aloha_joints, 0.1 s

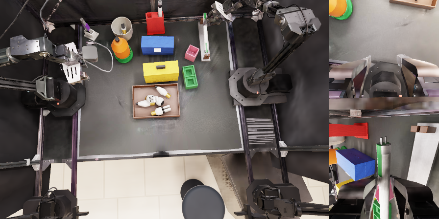R joints -80 6 31 54 60 -25, 313 -262 118, -4 71 -70, 6 -70 -71, 17. L joints 7 -39 32 2 87 -5, 33 281 254, 3 -15 -99, -99 -15 0, 42. Camera -287 -21 1020, 19 -1 -98, -6 -100 0
[0.118, -0.677, 0.560, 0.033, 1.515, -0.082, 0.61, -1.398, 0.100, 0.548, 0.936, 1.054, -0.440, 0.26]

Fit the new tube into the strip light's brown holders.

[0.118, -0.677, 0.560, 0.033, 1.515, -0.082, 0.62, -1.437, 0.198, 0.492, 0.951, 1.114, -0.470, 0.00]
